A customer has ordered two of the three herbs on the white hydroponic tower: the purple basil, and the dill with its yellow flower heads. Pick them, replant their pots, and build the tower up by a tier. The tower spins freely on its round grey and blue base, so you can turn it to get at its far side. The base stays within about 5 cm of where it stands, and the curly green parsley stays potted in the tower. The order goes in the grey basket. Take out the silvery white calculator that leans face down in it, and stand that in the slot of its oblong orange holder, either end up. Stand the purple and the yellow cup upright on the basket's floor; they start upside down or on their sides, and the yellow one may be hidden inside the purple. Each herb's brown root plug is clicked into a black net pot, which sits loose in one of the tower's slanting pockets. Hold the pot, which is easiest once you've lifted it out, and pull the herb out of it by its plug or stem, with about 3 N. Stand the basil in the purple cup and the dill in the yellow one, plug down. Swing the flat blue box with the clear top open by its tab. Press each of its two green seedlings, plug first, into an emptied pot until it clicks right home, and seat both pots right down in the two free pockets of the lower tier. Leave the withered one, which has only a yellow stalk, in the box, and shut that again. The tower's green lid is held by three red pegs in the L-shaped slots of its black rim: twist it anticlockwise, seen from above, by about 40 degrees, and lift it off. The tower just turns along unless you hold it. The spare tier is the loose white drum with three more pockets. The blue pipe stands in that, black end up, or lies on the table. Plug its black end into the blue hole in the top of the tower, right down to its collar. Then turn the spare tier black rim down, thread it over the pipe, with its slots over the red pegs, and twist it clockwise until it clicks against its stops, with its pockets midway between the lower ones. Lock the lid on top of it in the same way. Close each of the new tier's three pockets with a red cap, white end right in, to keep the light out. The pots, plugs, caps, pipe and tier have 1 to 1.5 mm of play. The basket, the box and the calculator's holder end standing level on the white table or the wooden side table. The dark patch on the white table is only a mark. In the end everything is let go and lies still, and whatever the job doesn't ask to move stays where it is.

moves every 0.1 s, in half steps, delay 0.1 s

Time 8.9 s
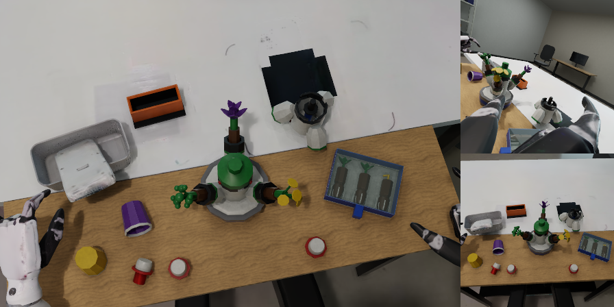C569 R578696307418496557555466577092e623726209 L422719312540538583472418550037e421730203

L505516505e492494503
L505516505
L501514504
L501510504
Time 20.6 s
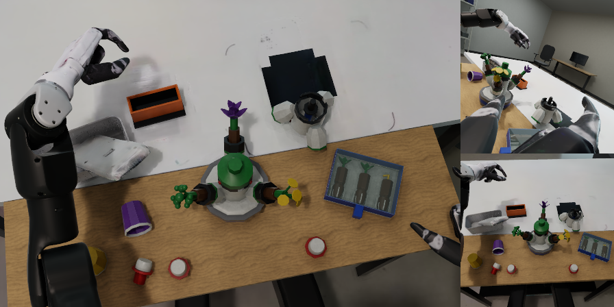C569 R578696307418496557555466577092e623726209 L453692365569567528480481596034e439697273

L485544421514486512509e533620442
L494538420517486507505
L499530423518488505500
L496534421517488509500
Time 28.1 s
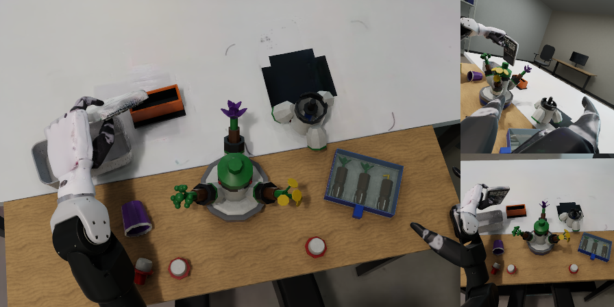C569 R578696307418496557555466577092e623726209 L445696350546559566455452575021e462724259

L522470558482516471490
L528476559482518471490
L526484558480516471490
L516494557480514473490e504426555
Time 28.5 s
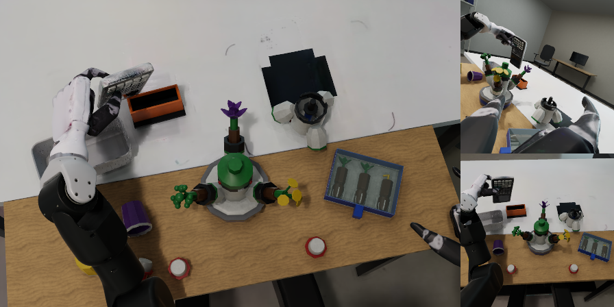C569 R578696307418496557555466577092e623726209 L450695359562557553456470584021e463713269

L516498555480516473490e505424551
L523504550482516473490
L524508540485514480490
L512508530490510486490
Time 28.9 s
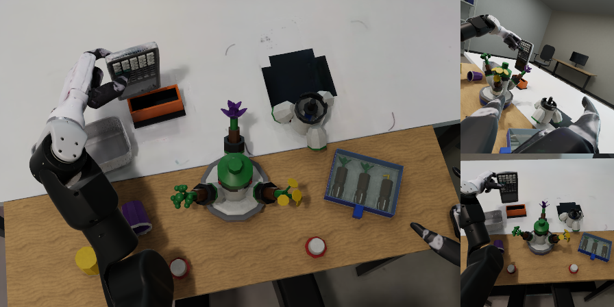C569 R578696307418496557555466577092e623726209 L454698368576552538461490591021e462702277

L501512518495506491490
L501514510497504495490e505484509
L501518504e511490506
L510512503499502494490
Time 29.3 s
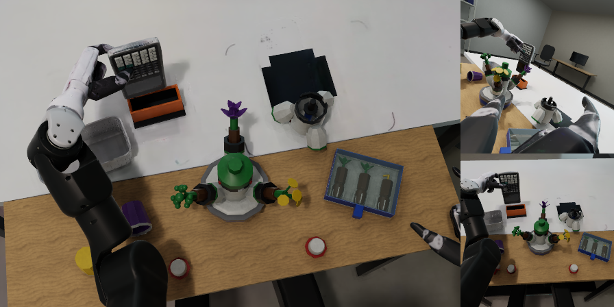C569 R578696307418496557555466577092e623726209 L452701370578551537461493592021e461698278

L516514504499504494490
L509516505
L507516505
L506510503498504498490
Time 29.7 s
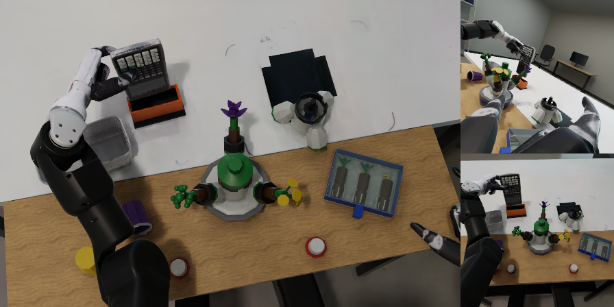C569 R578696307418496557555466577092e623726209 L454703371579549536462494592021e461698279

L504506501
hold
Le508496503
L504498499e508496503
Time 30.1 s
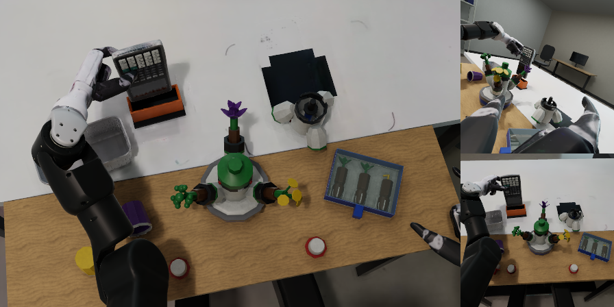C569 R578696307418496557555466577092e623726209 L454704371580550535463495593022e461698279

L506498499
L510500499
L506500501
L506500501
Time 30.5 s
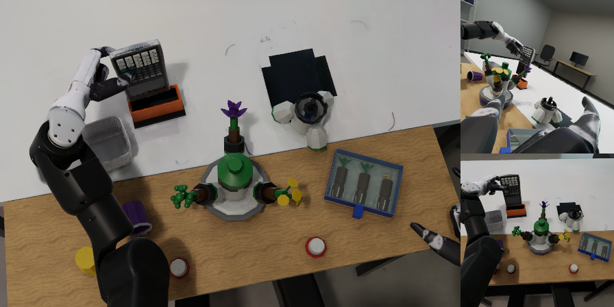C569 R578696307418496557555466577092e623726209 L453704371580549535463495593022e461697279

L506500499
L506500499
L504500499
L506502501
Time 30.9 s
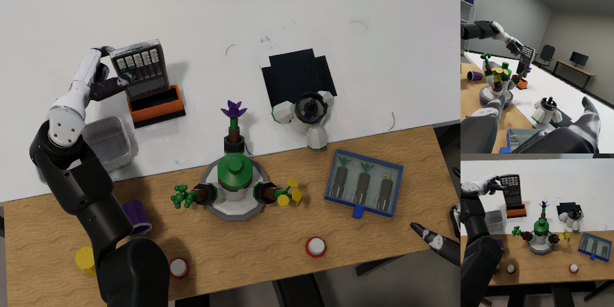C569 R578696307418496557555466577092e623726209 L453704371580549535463495593022e461697279

L506502501
L508510499
L510518499500506500490
L510528499500506500490
L506534499
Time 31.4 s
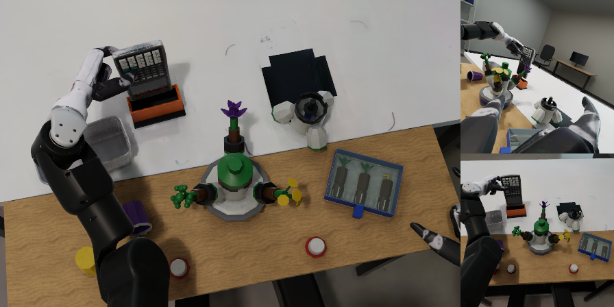C569 R578696307418496557555466577092e623726209 L456706371581549533466494594022e461698279

L498540500
L498544498
L498544498
L498540498
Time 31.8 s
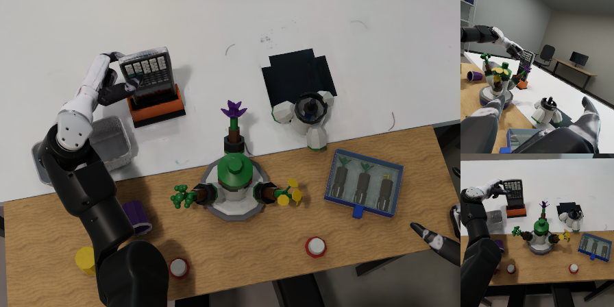C569 R578696307418496557555466577092e623726209 L456711371581549532466494594022e461699278

L496534497
L496526497
L498522498
L498520498
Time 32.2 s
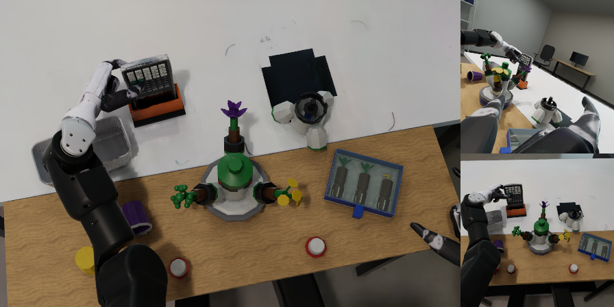C569 R578696307418496557555466577092e623726209 L456717371581550532466494594022e460701277

L498522498
L498522498
L498518498
L498514498
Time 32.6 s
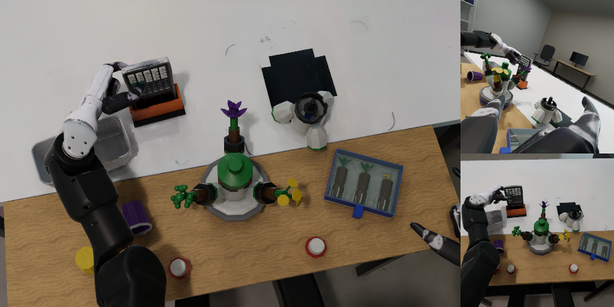C569 R578696307418496557555466577092e623726209 L456718371581549533466494594022e459702277

L498510498
L498508498
L498510498
L500510498
L500508498
L498508498
L500510498
L500510498
L500510498
L500510498
L498508498
L498508498
L498508498
L498506498
L500504500
L500502500
L500502500500500500524
L500502500500500500524
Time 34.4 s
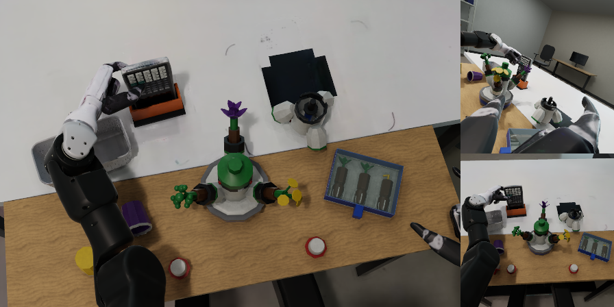C569 R578696307418496557555466577092e623726209 L455718371581549533466493594022e459702276

L500502500500500500516
hold
hold
L502504498
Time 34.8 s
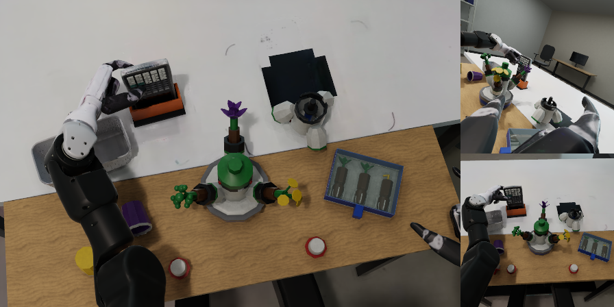C569 R578696307418496557555466577092e623726209 L455718372581549533465493594036e459702276

hold
L482490487
L463476478
L455472465503502507533
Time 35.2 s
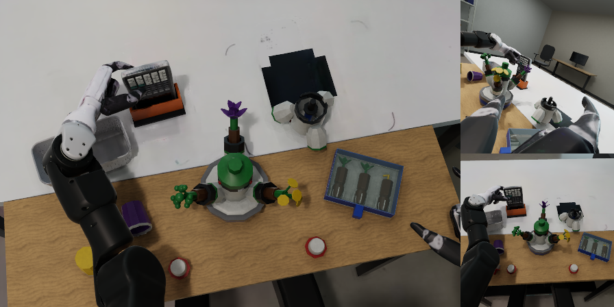C569 R578696307418496557555466577092e623726209 L452716369581549532467493594044e459703275

L458476455506502513533
L480490442509506520518
L498500433511508524505
L515510427512512528500
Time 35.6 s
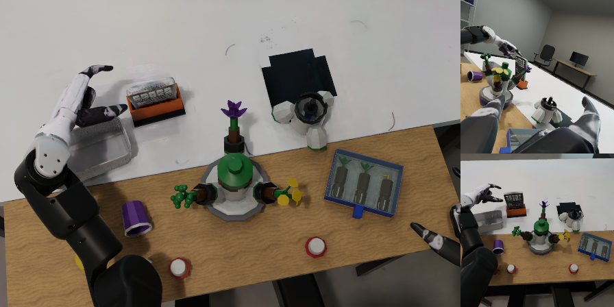C569 R578696307418496557555466577092e623726209 L446711360575556534470483594067e458709271

L519516424514512530500e505574442
L518520422515512533500e490576432
L512530419513514536500
L504532420511512536500
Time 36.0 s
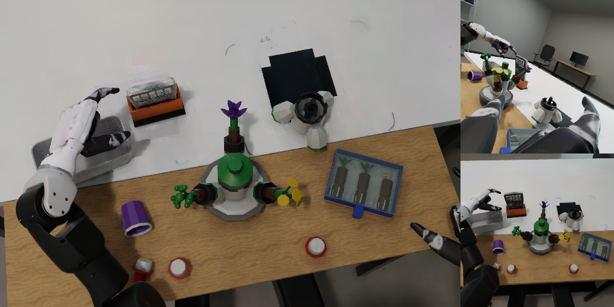C569 R578696307418496557555466577092e623726209 L450712344564568536486464592067e458722260

L505524424513512534500
L507522426515512535500e458554417
L507526428515512535500e443552409
L498536429513510538500
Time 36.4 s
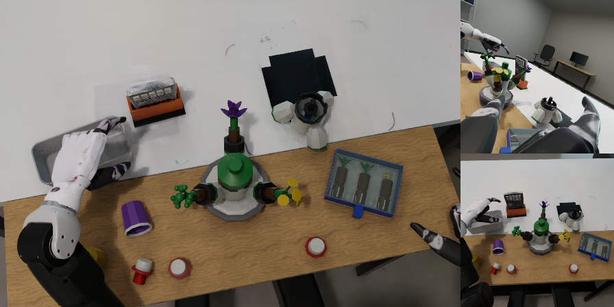C569 R578696307418496557555466577092e623726209 L451714332550576541504451587067e453731248

L500536431511512538500
L505530436513514536500e452526416
L505526440515512535500e442522413
L501536441513512536500
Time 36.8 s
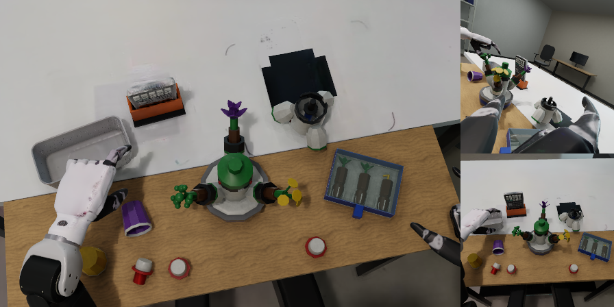C569 R578696307418496557555466577092e623726209 L452716322536580547521444580067e446736235

L500538443513512536500
L504534448513512536500e432498411
L502536448513512536500e420486409
L499540449513512538500
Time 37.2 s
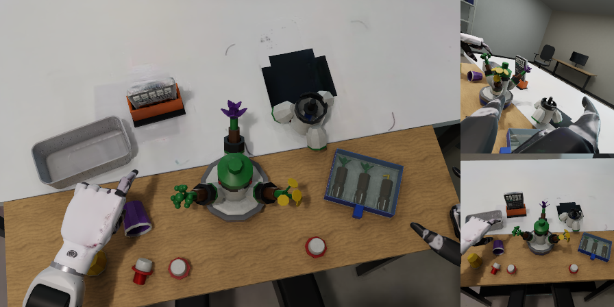C569 R578696307418496557555466577092e623726209 L453720314521580556541441569067e435736220

L497544453511512538500
L502540458511514536500e441472435
L502540460513514536500e446470440
L499540464513512536500
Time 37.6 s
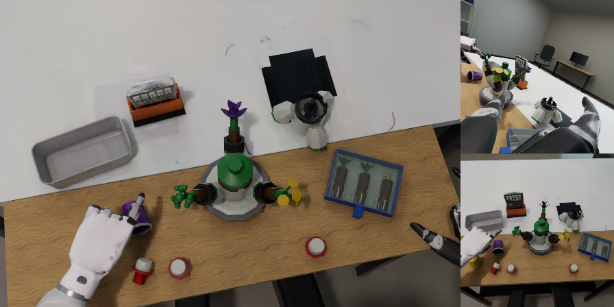C569 R578696307418496557555466577092e623726209 L452726307505576565561446558067e425733208

L501542466513512534500
L505540468513514532500e467476461
L504544470513514532500e461470464
L497544477511512534500
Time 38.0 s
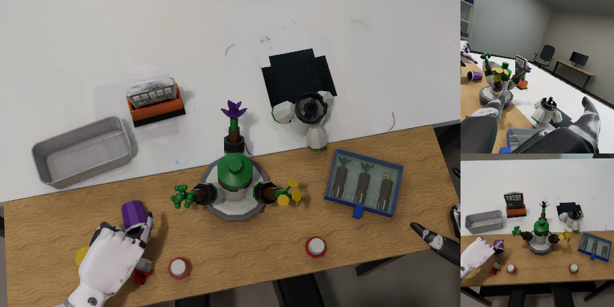C569 R578696307418496557555466577092e623726209 L453731302494567574577456546067e420729201

L496542485510510528500
L497530492507506519500
L498524500504502513500e469474504
L497518504503502508500e462468511
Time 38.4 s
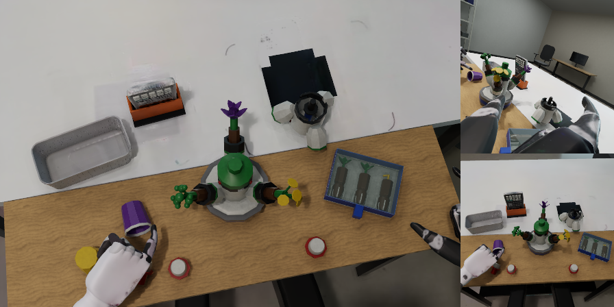C569 R578696307418496557555466577092e623726209 L453738300488561578585466540067e416726198

L495518505501504510500
L495512509503504508500
L499512510505502507500
L499514510505502507500e484484516
